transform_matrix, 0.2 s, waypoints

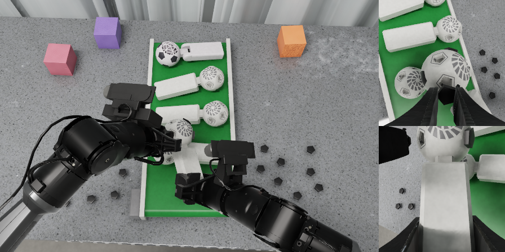R 199 7 183, 45 56 -69, 20 -82 -54, 44. L 270 62 222, 43 -43 -79, -26 -90 35, 18. Camera -1 0 850, 42 2 -91, 3 -100 -1
right matrix: 0.869 0.196 0.454 0.199 -0.108 -0.821 0.561 0.007 0.483 -0.537 -0.692 0.183; gripper: 0.044
left matrix: 0.865 -0.260 0.428 0.270 -0.058 -0.901 -0.430 0.062 0.498 0.347 -0.795 0.222; gripper: 0.018

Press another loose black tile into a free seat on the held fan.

right matrix: 0.869 0.196 0.454 0.199 -0.108 -0.820 0.561 0.007 0.483 -0.537 -0.692 0.183; gripper: 0.000
left matrix: 0.864 -0.268 0.426 0.273 -0.069 -0.901 -0.428 0.060 0.498 0.340 -0.797 0.219; gripper: 0.013
